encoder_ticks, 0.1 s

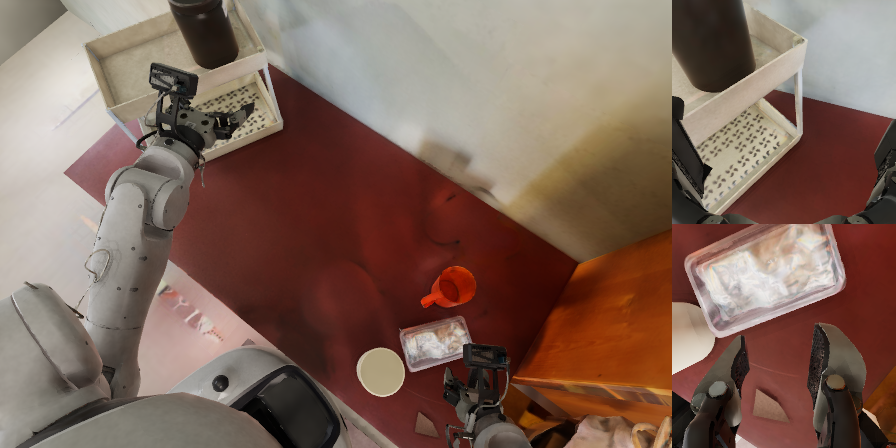R joints -36 -34 12 -105 -22 5 38, 396 -129 120, 32 47 -82, 69 -71 -14, 43. L joints 101 -92 -128 -127 78 -2 -32, 370 540 334, 83 51 -22, 52 -85 -1, 119. Camera 232 51 966, 20 24 -95, 76 -65 0
1636,1659,2183,858,1797,2106,2481,43,3195,996,589,606,2934,2020,1679,119

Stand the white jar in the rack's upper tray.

1671,1579,2219,927,1766,2076,2499,40,3319,950,618,555,2896,1924,1749,121
